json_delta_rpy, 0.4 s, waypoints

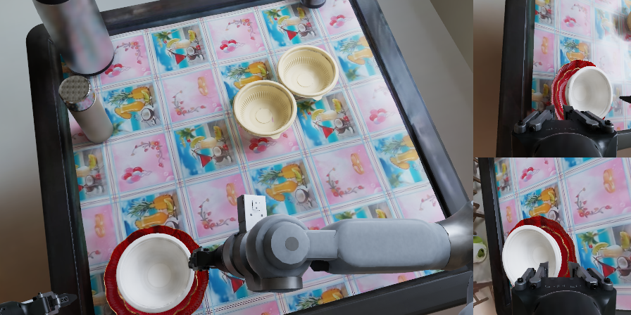R 274 54 115, 19 41 -89, -16 -89 -44, 33. L 261 290 165, 22 -41 -89, 2 -91 42, 15. Camera 98 24 1038, 37 -9 -92, -25 -97 0

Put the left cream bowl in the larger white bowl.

{"right": {"position": {"x": 104.4, "y": -114.8, "z": -1.9}, "rotation": {"roll": 1.4, "pitch": -1.1, "yaw": -20.8}, "grip": 0.34}, "left": {"position": {"x": 0.3, "y": 0.1, "z": 0.2}, "rotation": {"roll": -0.1, "pitch": 0.0, "yaw": 0.0}, "grip": 0.14}}
